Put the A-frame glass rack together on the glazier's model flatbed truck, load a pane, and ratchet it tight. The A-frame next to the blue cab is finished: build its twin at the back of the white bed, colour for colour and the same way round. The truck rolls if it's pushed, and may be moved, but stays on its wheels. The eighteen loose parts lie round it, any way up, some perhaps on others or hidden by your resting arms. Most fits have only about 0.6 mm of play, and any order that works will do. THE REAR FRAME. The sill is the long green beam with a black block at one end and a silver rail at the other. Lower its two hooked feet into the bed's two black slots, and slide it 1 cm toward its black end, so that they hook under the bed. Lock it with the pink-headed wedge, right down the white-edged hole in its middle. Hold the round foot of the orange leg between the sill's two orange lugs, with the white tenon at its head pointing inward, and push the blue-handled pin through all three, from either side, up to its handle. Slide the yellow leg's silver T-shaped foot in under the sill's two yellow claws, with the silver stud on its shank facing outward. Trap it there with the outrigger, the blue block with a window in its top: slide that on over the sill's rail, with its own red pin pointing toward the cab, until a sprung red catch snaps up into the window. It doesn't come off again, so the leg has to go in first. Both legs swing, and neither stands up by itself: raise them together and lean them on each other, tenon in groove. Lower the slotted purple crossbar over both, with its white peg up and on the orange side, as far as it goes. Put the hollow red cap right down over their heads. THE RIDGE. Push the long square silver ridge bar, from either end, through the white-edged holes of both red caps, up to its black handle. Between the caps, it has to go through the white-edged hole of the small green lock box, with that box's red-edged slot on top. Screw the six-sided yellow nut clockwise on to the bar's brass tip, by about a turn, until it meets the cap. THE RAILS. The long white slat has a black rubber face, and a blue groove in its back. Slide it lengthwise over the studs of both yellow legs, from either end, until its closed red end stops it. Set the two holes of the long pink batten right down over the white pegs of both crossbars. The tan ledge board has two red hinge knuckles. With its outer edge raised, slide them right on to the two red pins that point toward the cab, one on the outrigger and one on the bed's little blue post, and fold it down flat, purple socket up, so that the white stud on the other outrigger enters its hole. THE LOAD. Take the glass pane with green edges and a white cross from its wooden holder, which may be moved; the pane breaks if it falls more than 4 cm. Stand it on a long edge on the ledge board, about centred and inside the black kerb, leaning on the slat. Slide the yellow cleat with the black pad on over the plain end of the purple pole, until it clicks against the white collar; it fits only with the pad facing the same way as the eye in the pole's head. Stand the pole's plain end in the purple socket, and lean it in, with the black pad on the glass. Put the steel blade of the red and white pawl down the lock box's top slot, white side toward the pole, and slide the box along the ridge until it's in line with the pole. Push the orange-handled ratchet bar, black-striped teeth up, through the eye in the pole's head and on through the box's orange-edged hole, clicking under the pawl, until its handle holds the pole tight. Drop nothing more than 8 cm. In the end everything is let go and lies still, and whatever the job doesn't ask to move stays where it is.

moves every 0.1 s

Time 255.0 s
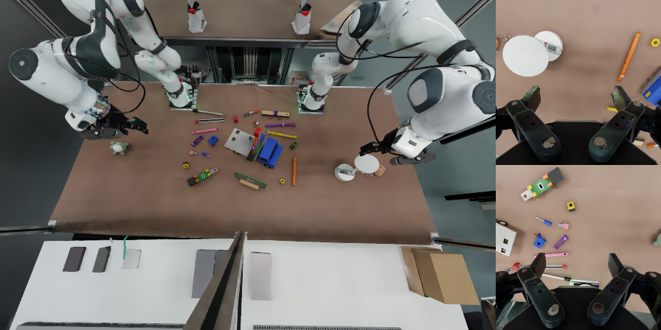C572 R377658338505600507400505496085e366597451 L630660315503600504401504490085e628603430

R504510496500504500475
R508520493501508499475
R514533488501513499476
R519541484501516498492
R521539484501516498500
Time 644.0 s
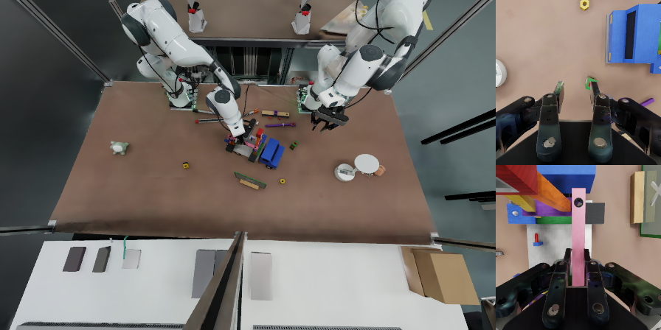C572 R494721358524596489457501410018e399609440 L586677354491598482410500544032e658600466

hold
hold
hold
R501501499
hold
hold
hold
hold
hold
R502501499
R502501500
R502501499
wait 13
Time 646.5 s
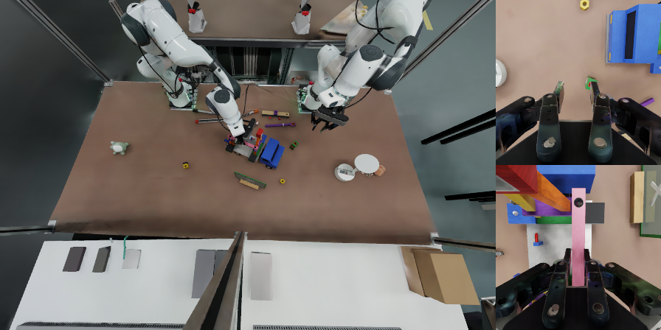C572 R493721358524596489457501410018e399609440 L586677354491598482410500544032e658600466

hold
hold
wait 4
R499501501
R499503501
R499505501
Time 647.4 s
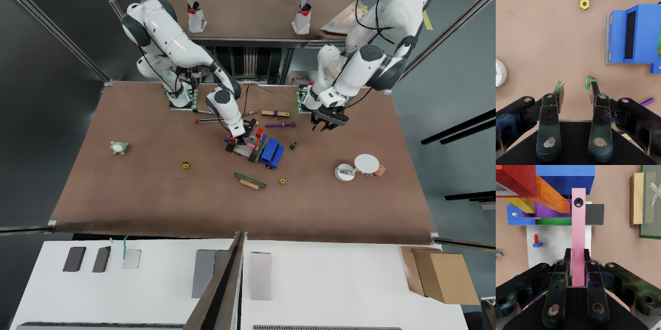C572 R494721358524596489457501410018e399609440 L586677354491598482410500544032e658600466

R499506501
R499506501
R500506501
R500504501
R500503501
R500503501
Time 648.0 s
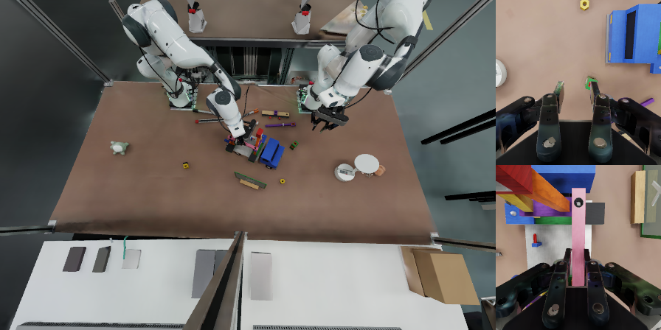C572 R494722358524596489457501410018e400610439 L586677354491598482410500544032e658600466

R500503501
R500502501
hold
hold
hold
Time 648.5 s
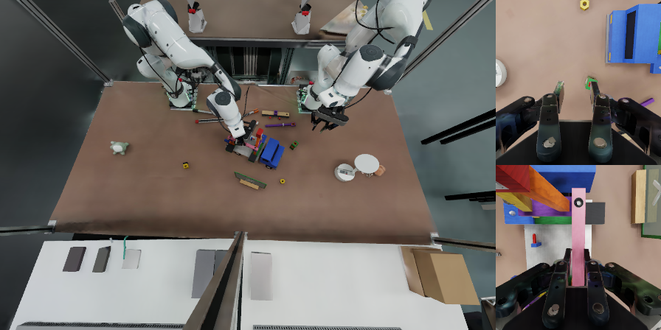C572 R494723358524596489457501410018e400610439 L586677354491598482410500544032e658600466

hold
hold
hold
hold
R500501501
R499503501
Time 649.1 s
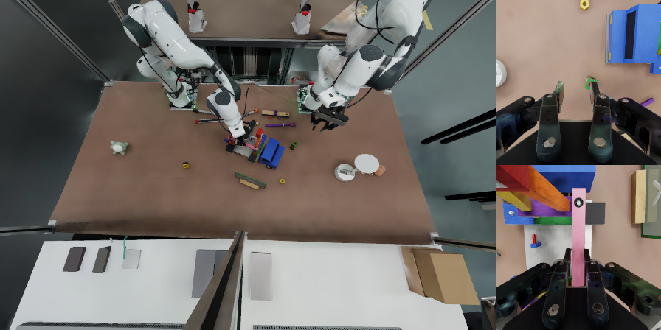C572 R494723358524596489457501410018e400610439 L586677354491598482410500544032e658600466

R499505501
R499507501
R499507501
R499508502
R498508502
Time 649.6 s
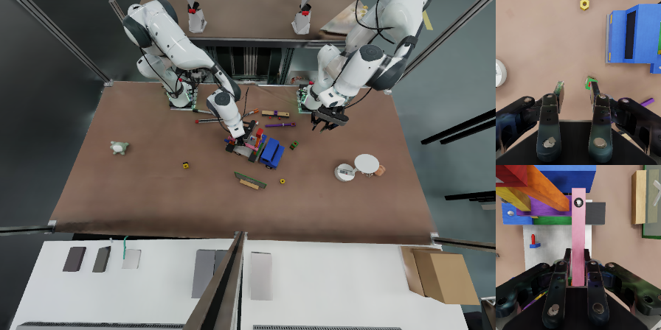C572 R494724358525596488457500410018e400610439 L586677354491598482410500544032e658600466

R498509502
R498507502
R498507502
R498507502
R498507502
R498507502
R498507502
R498506502
R498506502
R498506502
R498504502
R499502502
R499502502
R499502502
R499502502
R499502502
